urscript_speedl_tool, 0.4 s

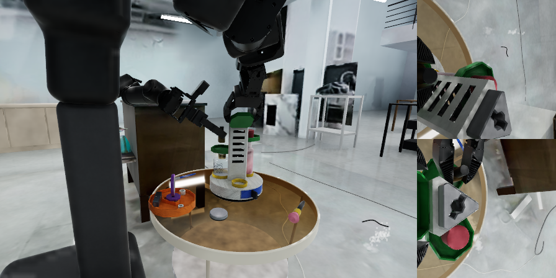R 113 94 751, -5 74 67, 100 0 8, 77. L 55 155 821, 80 57 20, 24 0 -97, 23. Camera 377, 0 21 98, 100 -1 0

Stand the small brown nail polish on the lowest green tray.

speedl(in_tool([-0.012, 0.000, 0.006, 0.00, 0.50, 0.00]), a=5) # right
rq_move(86) # right
speedl(in_tool([0.000, 0.000, 0.000, 0.00, 0.00, 0.00]), a=5) # left
rq_move(226) # left
